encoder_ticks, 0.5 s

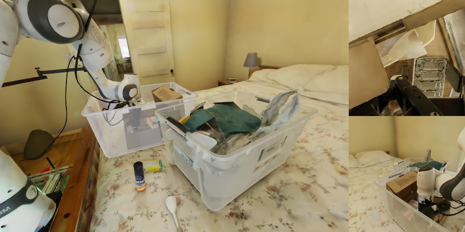R joints 30 36 19 -115 -10 148 75, 372 465 -35, -9 5 -99, 34 94 2, 59. Camera 394 -385 431, 24 86 -45, 95 -31 -8
2390,2462,2267,737,1933,3731,2906,59

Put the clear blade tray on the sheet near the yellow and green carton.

2398,2479,2259,745,1924,3745,2914,59
